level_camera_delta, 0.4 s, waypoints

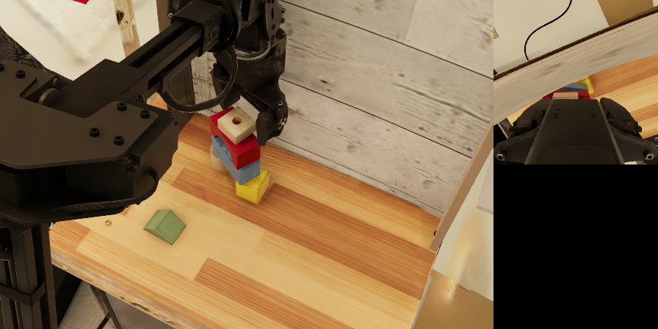R 2 517 412, 1 100 -1, 64 -2 -76, 51. Camera 636, 0 83 56, 100 0 0

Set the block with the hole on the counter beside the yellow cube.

R490498504501498501500
